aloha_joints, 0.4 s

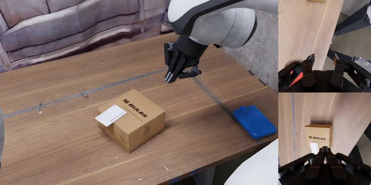R joints 10 -26 -21 -155 15 143 7, 429 -277 247, 26 28 -92, -91 -25 -33, 1. L joints -1 -21 1 -142 -15 112 33, 387 192 281, -14 -25 -96, -93 -29 21, 49. Camera -221 134 806, 70 -34 -63, -43 -90 0
[-0.025, -0.370, 0.016, -2.475, -0.263, 1.956, 0.568, 0.58, 0.180, -0.453, -0.367, -2.711, 0.267, 2.490, 0.124, 0.01]

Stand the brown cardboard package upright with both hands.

[-0.035, -0.066, 0.023, -2.272, -0.507, 1.874, 0.430, 0.58, 0.541, -0.244, -0.831, -2.615, 0.808, 2.516, -0.703, 0.00]
